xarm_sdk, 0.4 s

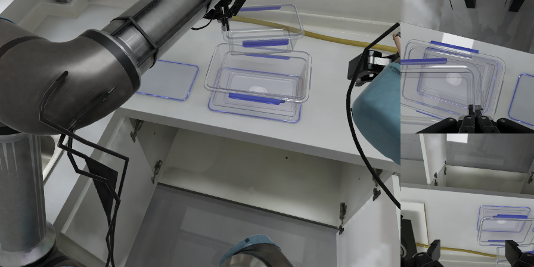R 374 -280 418, 50 -1 -87, 2 100 0, 87. L 696 20 265, 2 -16 -99, -14 98 -16, 3. Camera -14 -72 813, 54 15 -83, 17 -98 -7
right.set_servo_cartesian([373.7, -280.5, 418.5, 179.8, 29.9, 178.6])
right.set_gripper_position(849)
left.set_servo_cartesian([696.5, 19.6, 264.7, -170.9, -0.2, -172.0])
left.set_gripper_position(29)

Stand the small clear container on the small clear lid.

right.set_gripper_position(850)
left.set_servo_cartesian([711.0, 60.7, 251.4, -170.8, 0.0, -165.5])
left.set_gripper_position(2)
